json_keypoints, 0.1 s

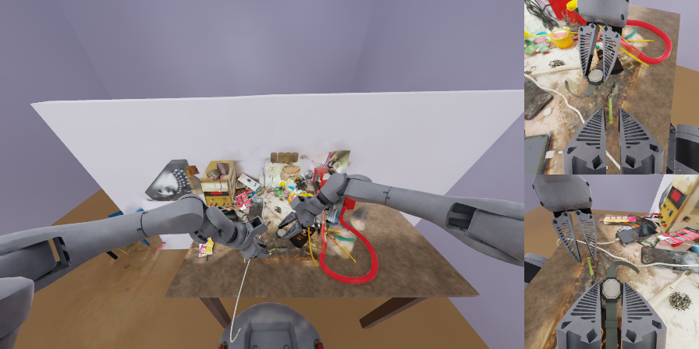R 462 -65 39, -9 63 -77, 99 13 0, 49. L 377 16 38, 22 -47 -86, -91 -42 0, 32. Base. Camera 54 26 663, 82 0 -58, -1 -100 -2
{"right": {"points": [472.2, -140.2, 132.2, 427.8, -69.5, 39.3, 496.2, -60.5, 39.1]}, "left": {"points": [351.5, 72.1, 140.3, 353.9, 4.7, 37.7, 400.9, 26.6, 37.5]}, "base": [0.0, 0.0, 0.000]}

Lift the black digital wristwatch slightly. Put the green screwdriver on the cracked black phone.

{"right": {"points": [472.3, -140.2, 132.1, 432.9, -68.9, 39.1, 491.3, -61.2, 39.0]}, "left": {"points": [353.1, 71.9, 138.4, 355.6, 4.5, 35.7, 403.6, 27.1, 35.7]}, "base": [-0.1, 0.0, 0.000]}
